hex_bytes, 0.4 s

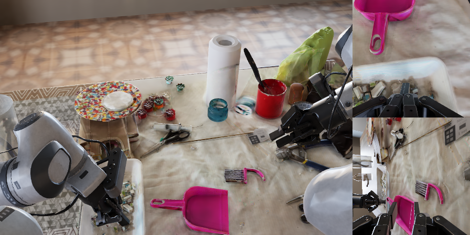R 259 757 839, -80 60 0, 60 80 7, 30. L -127 868 669, 48 88 -3, -5 0 -100, 0. Camera 887, 0 63 77, 100 0 0

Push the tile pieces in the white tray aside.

800800800800800800A967987FA7C9800800800FF0
